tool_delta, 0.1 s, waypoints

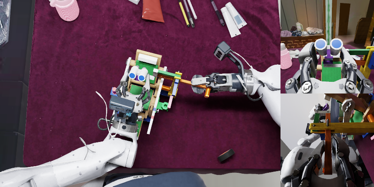R 164 1111 306, -100 1 -1, 1 100 -1, 15. L -5 1060 322, 24 -33 91, 96 -2 -26, 53. Camera 1326, 0 97 24, 100 0 0

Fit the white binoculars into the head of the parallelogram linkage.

R501499500500500500485 L496498501500500500459
